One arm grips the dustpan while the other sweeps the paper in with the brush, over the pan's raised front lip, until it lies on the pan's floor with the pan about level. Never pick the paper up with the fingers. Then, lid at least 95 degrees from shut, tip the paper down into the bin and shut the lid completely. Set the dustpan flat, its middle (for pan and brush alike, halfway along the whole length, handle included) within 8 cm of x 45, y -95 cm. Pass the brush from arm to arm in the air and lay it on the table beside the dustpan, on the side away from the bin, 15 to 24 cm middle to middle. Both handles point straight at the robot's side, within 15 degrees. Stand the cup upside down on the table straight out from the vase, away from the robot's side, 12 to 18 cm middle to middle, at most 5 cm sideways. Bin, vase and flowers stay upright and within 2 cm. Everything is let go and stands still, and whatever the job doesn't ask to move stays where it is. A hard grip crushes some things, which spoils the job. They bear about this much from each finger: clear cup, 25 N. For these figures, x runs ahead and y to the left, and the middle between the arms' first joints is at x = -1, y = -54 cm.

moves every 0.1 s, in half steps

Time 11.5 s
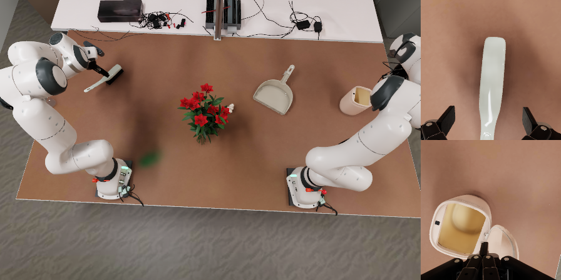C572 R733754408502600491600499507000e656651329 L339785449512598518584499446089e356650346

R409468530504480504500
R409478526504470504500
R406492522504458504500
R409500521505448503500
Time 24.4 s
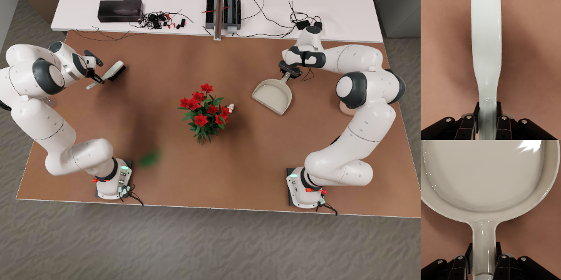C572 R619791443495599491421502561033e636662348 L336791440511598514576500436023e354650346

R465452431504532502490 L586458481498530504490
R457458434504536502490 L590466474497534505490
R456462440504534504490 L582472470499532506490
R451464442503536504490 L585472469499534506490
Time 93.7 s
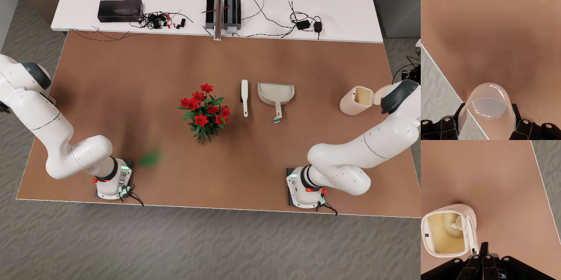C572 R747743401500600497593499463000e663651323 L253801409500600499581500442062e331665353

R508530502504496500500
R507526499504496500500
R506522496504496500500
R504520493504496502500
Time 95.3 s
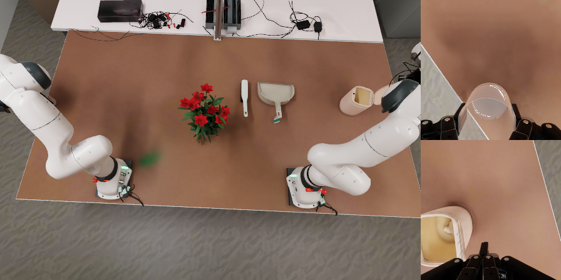C572 R750752400499600498594500465000e665653325 L253801409500600499581499442062e331665353

R491492500
R495494502
hold
hold
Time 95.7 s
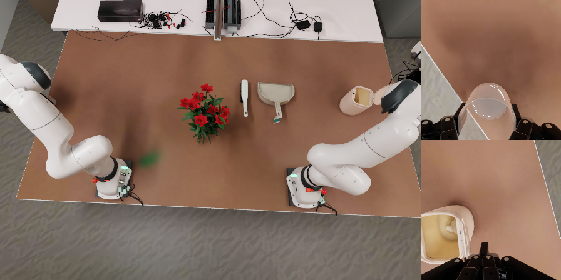C572 R749750400500600499594500466000e663652324 L253801409500600499581499442062e331665353

R503504499
R503504499
R504504502
R503502504
R503502504
R503502504
R503502504
R503502504
R503502504
R503502504
R503502504
R503502504
R484504505 L504472500
R466506510 L506442501501500498500
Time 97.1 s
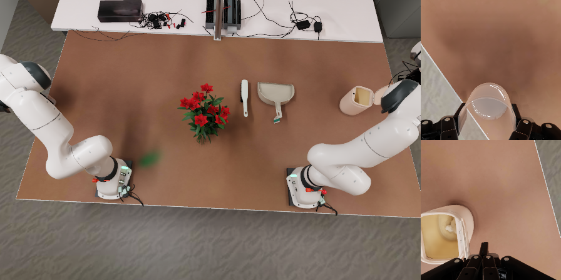C572 R748751400499600498594500466000e663652324 L253800409500600499581499442062e332664352

R457506510 L509428500
R444506510 L535424502502502492500
R434504507 L563432500504502488500
R439498501 L564452497502504487500
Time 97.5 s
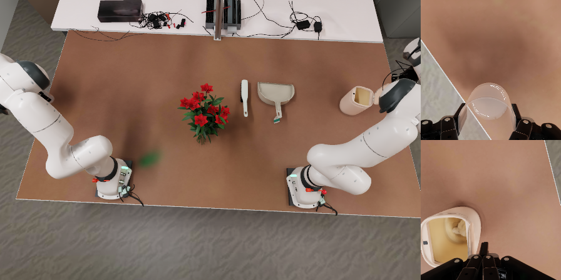C572 R742754404499600498594500466000e662652325 L258791410504600500581496442062e334660349

R437496497 L580466498503504486500
R437496495 L591476501504504484500
R440498494 L593480502506504483500
R439502496 L599478503507504481500
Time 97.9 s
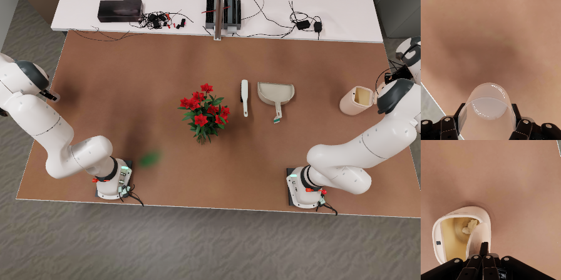C572 R735755406499600499594501466000e659650324 L269788411513599501580490440062e337656346

R439506496 L602476502507504481500
R444508496 L596474501507504481500
R446514495 L596472501507504481500
R449520494 L598472500505504480500
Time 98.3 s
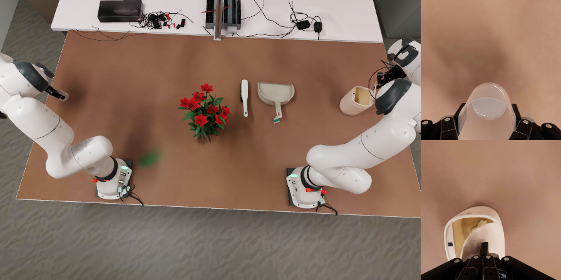C572 R729757408498600499594501466000e657649324 L282787411522598503578485439062e340653343

R454520493 L592472499505504482500
R457524492 L596472501506504483500
R460526491 L597472502506504483500
R464524491 L593474502506504483500
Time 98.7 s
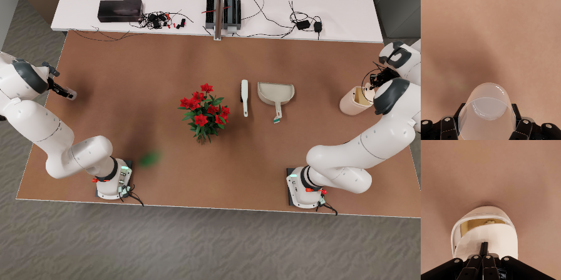C572 R723763410498600499594501466000e656649325 L297784412533594504574477437062e343650339

R469528491 L594474500505504482500
R473532491 L596474501505504482500
R478532491 L589474500506504483500
R482528491 L591474501506504483500
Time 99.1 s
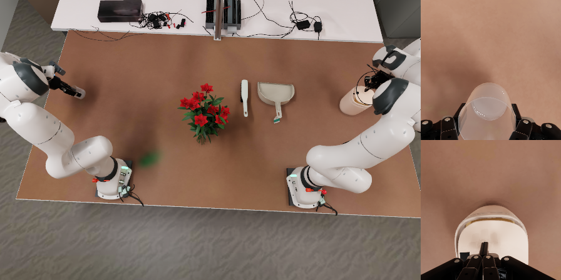C572 R720768410498600499594501465000e655649325 L311782413543590505570471435062e345648337

R488524494 L594472500506504483500
R492518494 L589474500504504484500
R496514496 L591472501504504484500
R496512496 L593474502504504484500
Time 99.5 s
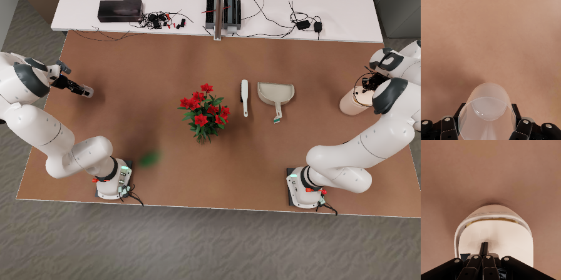C572 R719771409499600499594501465000e656650326 L325779414552585506566465434062e347646335

R496510496 L589474502505504485500
R496508496 L589476500504504484500
R496506496 L592474499505504482500
R496504496 L588476499504502484500
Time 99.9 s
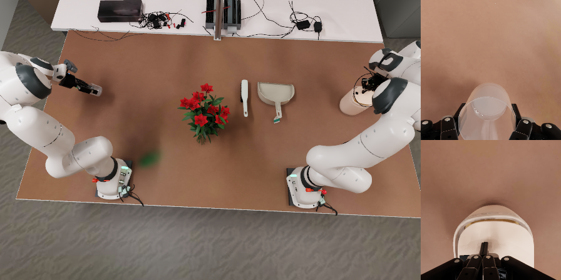C572 R719771409499600499594501465000e656650326 L339777415560580506561459432062e349645334

R493490496 L589476498504502484500
R493476496 L590476499504504484500
R490468497 L589476498504504484500
R488454496 L590474499504504484500
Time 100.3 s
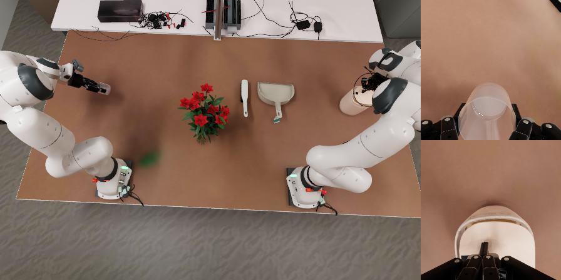C572 R718771410499600499594501465000e655649326 L352774415568573506555454431062e351645334

R489442495 L592474499504504484500
R488440492 L586476499504502484500
R480438490495500502500 L588476499504502484500
R476440490494500504500 L590476499504504484500
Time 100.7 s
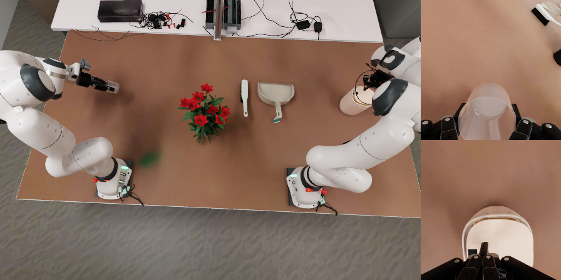C572 R717765411499600500594501465000e654648324 L366772416575565506550450429062e353644334

R473446491494500504500 L584478498503504486500
R456454494492500507500 L589478498503504486500
R440460494492500512500 L590478499504504484500
R434466498491502513500 L587478497503504486500
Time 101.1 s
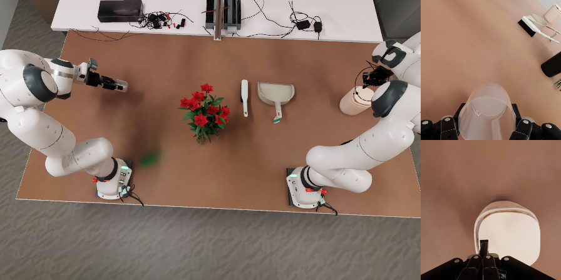C572 R712761411496600498594503465000e652647323 L379769417582558505543446428062e355644334

R420470500491502518500 L589478498501504485500
R410474501490502520500 L590480499502504483500
R408476501490502520500 L586480499502504483500
R405476501489502521540 L588484499502504483500
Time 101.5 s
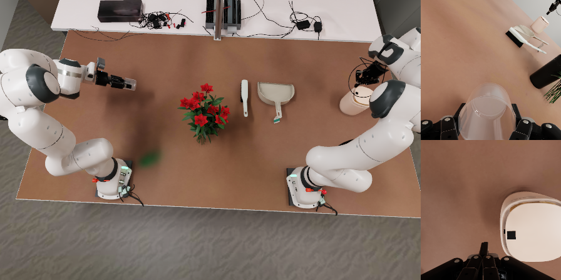C572 R701760412488599494593509465000e650646323 L391766417586550505537443427062e356644335

R401474501489504521540 L589486500500504482500
R408474501489504521540 L585490500499504484500
R405474501489504521540 L589492502500504482500
R405474501491502522540 L590492503500504482500
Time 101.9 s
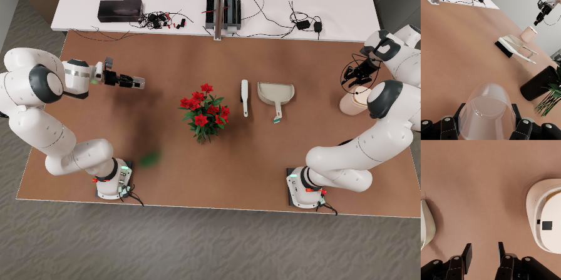C572 R685759413476597490591518463047e649646324 L406762418591541504530440426062e358645337

R410476501492502521540 L586494503500504482500
R407476502490502520535 L589492502500506482500
R405476501489502521523 L592492504500506482500
R409476503489502521510 L587490506500506482500
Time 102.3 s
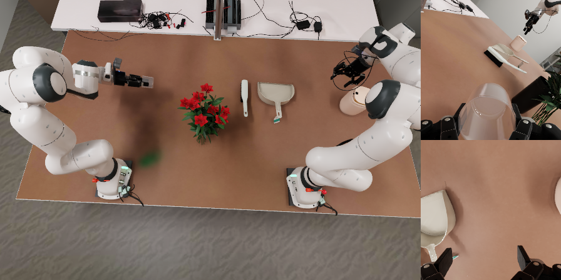C572 R671758414467593486589526461088e647646324 L420760417595532502523438425062e360646340

R409478503489502521500 L590490507500506482500
R408480505489502521500 L593488511499506479500
R412482505489502521500 L589490514498504481500
R409484508489502521500 L591490515499504479500
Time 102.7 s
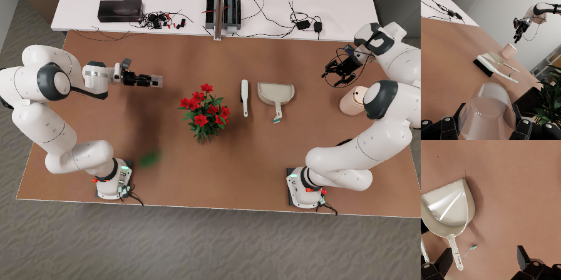C572 R658756415458589483585533459088e646647325 L433758417597522501516436425062e362648343

R408486509488502523500 L596490515499506479500
R412486510488502523500 L589488514501506480500
R411486509488502523500 L594488514499506479500
R410484510488502523500 L596486515499506479500
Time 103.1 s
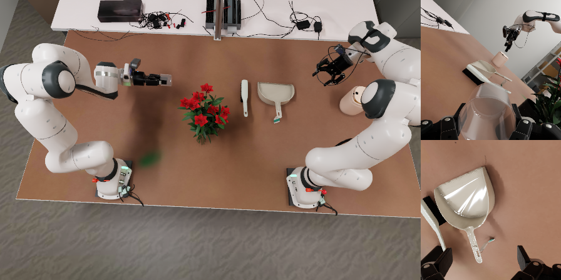C572 R644755416448583481581540457088e645647327 L446756418599513499508435425062e364651348

R414484510489502521500 L591488515499506479500
R410484510489500521500 L596486515499506479500
R407482511488500523500 L597486516500506478500
R412482510488500523500 L593486516500504478500
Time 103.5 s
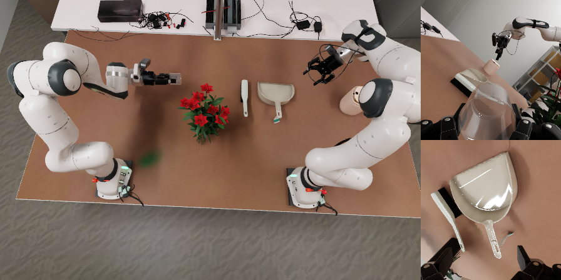C572 R630755417440577478576546454088e645648329 L459754419600503497500434425062e366655354

R410484510488500523500 L596486515500506478500
R410484510488502523500 L597484516500506478500
R414484510489500521500 L595484516499506479500
R410482510488500523500 L597482517498504477500
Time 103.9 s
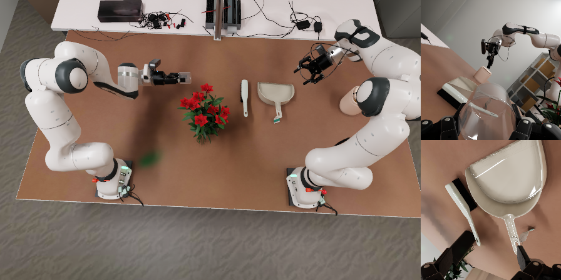C572 R617754418432569476570552452088e644650332 L472752419600494495492435425062e369660360

R407482511488500523500 L599480516498504477500
R411482511488500523500 L595482516498504477500
R411482511488500523500 L597480516498504477500
R409480512490500524500 L598480518499504475500
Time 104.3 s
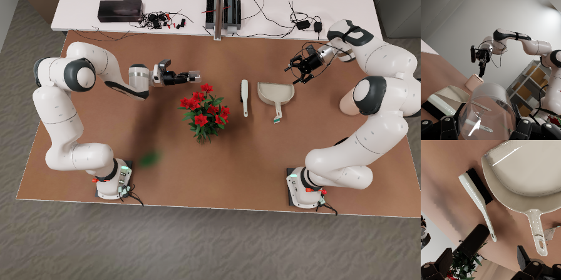C572 R603753420425561474564557449088e643652335 L486750420599484494485435426062e373666365

R414480510490500524500 L594478518498504477500
R411480511490500524500 L597478520499504475500
R408480509488500523500 L599476521499504475500
R411480511488500523500 L595476521499504475500
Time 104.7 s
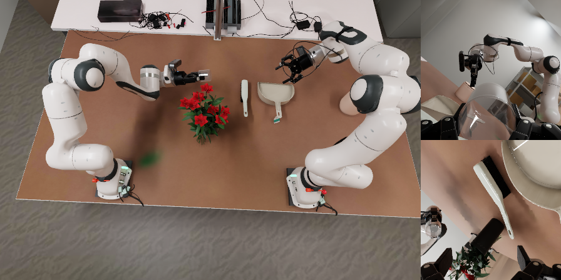C572 R590752421419552473557562446088e642654339 L499748420596474492477437426062e378674370

R409482512490498524500 L567482518498502481500
R408482514490498524500 L539486520499500488500
R414482515490500524500 L515486519500500491500
R411482516490500524500 L504482518499500493500
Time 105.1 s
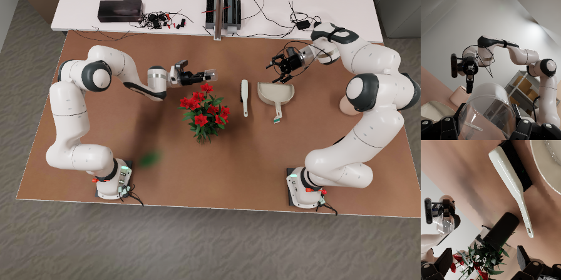C572 R576751422414542472550565443088e641657343 L505748421595470491473437427062e381679373

R409480517490500524500 L502480514
R413482517493500523500 L501482512
R409482517493500523500 L502486510
R406484518493500523500 L501490507
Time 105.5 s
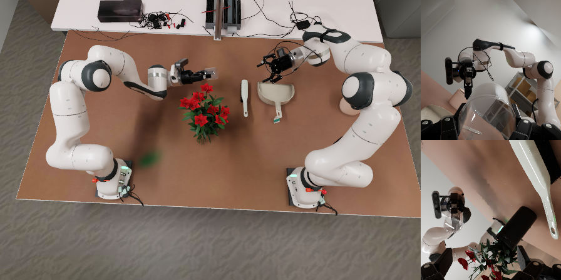C572 R563750423410531471543568440088e640661347 L506746422594468491472439426062e380680373

R411484520493502523500 L498496504
R409486521493502523500
R406486522493502523500 L496504498
R413486521495502522500 L500502496
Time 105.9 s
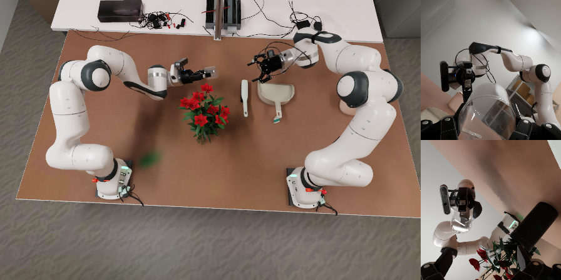C572 R549749424407520471535569437088e638665351 L505745423594467492472438427062e380681374

R409486521495500524500 L501502494
R410484522496500525500 L501500494
R415484522497502523500
R437486522500502518500
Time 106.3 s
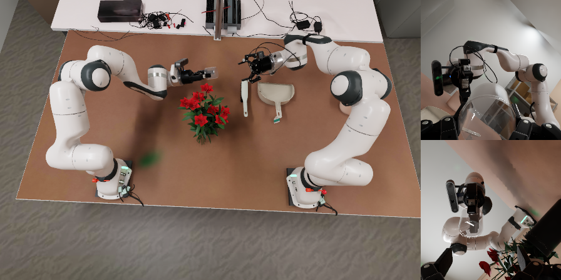C572 R536749425405510471528570434088e635670356 L506745422594467491471438427062e380681374

R448488519501502516500
R455484518501502516500
R460484518502502514500
R461484516502500514500
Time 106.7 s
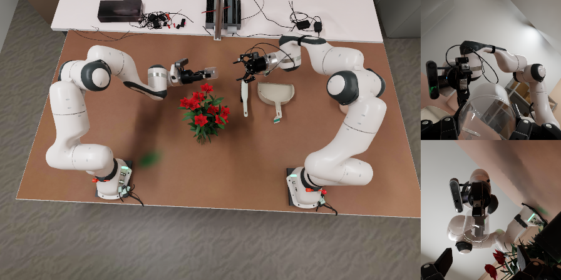C572 R530748426404505471524570432088e634674358 L506745422594467491471438427062e380681374

R465486516503500513500
R468486515503500513500
R472486515504502511500
R475486514502502510500
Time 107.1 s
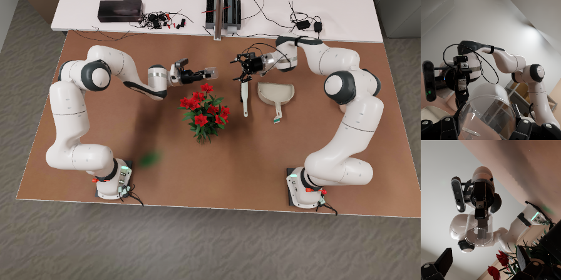C572 R526748427404502471522570432088e633677360 L506745422594467491471438427062e380681374

R476486512502502510500
R478486512502502510500
R483486512503502508500
R487488512504500506500
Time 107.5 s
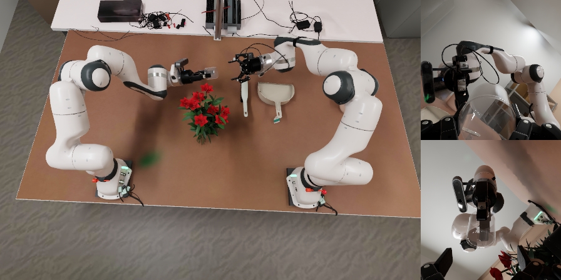C572 R524748427404500471520570431088e632678361 L506745422594467491471438427062e380681374

R492488512505500507500
R493486510504500504500
R494486508504500504500
R495488506504500504500
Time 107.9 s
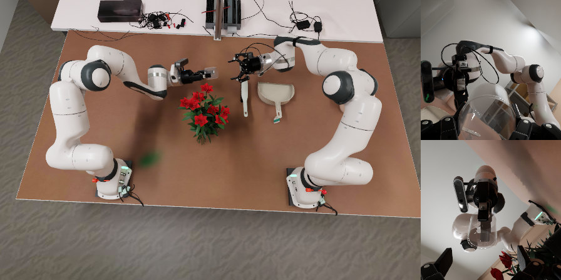C572 R524748427404499471520570431088e632678361 L506745422594467491471438427062e380681374

R495490506504500504500
R497494505
R499496502
hold
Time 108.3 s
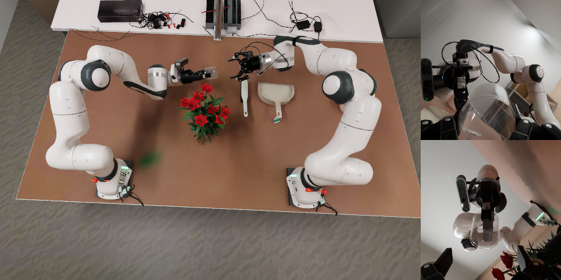C572 R523747428404498471519572433088e632679361 L506745422594467491472438427062e380681374

hold
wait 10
R483498494
R464498491
R445498485
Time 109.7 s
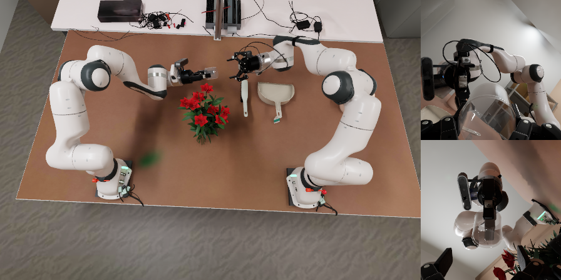C572 R521745428404497471518572433088e631679361 L506746422594467491472438427062e380680374

R432504484
R424512482
R424516482
R442516486
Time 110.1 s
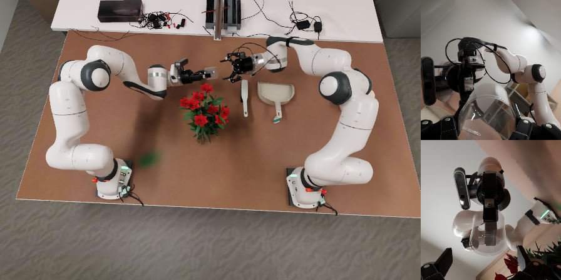C572 R512744424405496470518572433088e628679361 L505745422594468491472438427062e380680374

R451516491
R460516495
R463514497
R469514500
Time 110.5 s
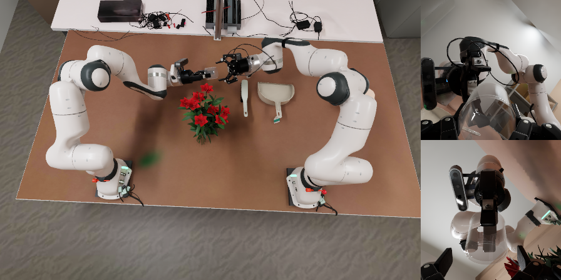C572 R507744423405496470518571432088e626679361 L505746422594468491472438427062e380680374

R471516499
R470516501
R470516501
R474514503
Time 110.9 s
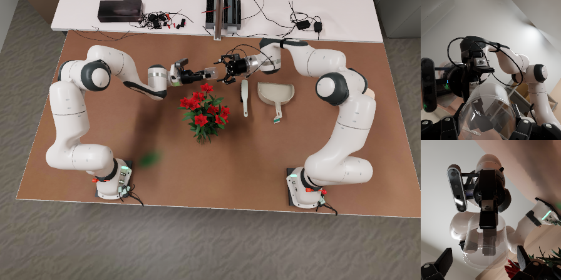C572 R505744422405496470518571432088e625679361 L506746422594468491472438427062e380680374

R474514503
R476514503
R479514505
R482514504
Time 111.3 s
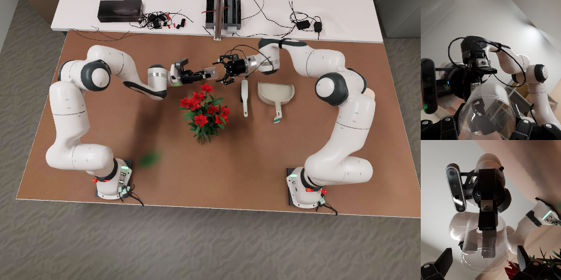C572 R503744421405496470518571432088e624679361 L506746422594468491472438427062e380680374

R487514507
R489514508
R489514508502504496472
R489514508502504496472
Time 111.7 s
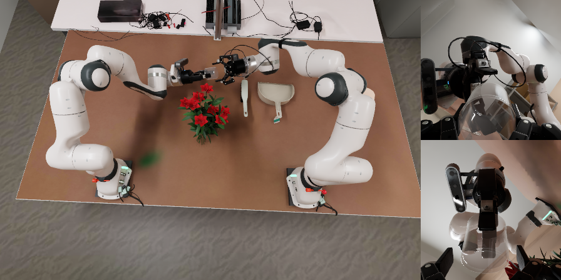C572 R503744421405496471518571432078e624679361 L506746422594468491472438427062e380680374

R489514508502502496474
R490514506502502496490
R490514506
R490514506
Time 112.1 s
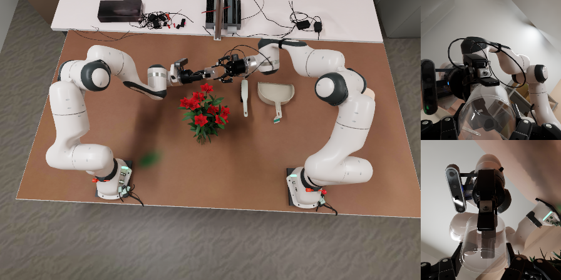C572 R503744422404497471518571432061e624679361 L505746422594468491472438427062e380680374

R490512506
R491510504 L504498497
R494508504 L506496496
R495508502 L506496496
